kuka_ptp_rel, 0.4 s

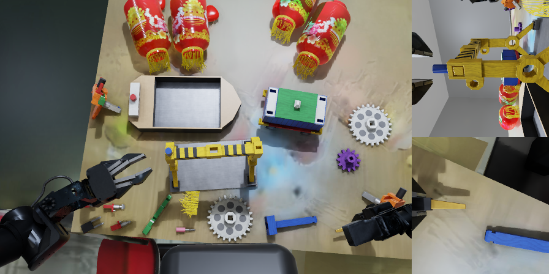R joints 42 -56 -4 -108 34 -9 61, 189 -389 46, -5 18 -98, 95 31 1, 16. L joints -23 68 -86 -94 -133 54 16, 320 164 225, 44 -90 1, 90 44 1, 29. Camera 155 20 1162, 24 0 -97, 0 -100 0

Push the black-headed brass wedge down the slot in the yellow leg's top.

R: PTP_REL {A1 3.76, A2 -0.60, A3 -4.54, A4 -3.62, A5 -1.59, A6 0.83, A7 1.81}
R: GRIP(0.0)
L: GRIP(30.2)
